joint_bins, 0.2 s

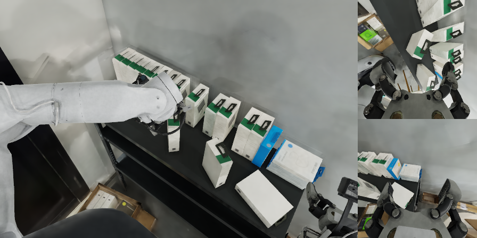R joints -52 -74 88 -121 -71 5 76, 557 -238 248, 95 14 -29, 15 -99 -1, 120. L joints -45 -51 28 -93 -158 57 65, 532 256 221, 44 25 -86, 87 -36 33, 119. Camera 163 -51 812, 51 36 -78, 58 -82 0

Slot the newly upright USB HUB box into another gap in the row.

128 128 128 128 128 128 128 255 120 115 141 119 140 128 125 255
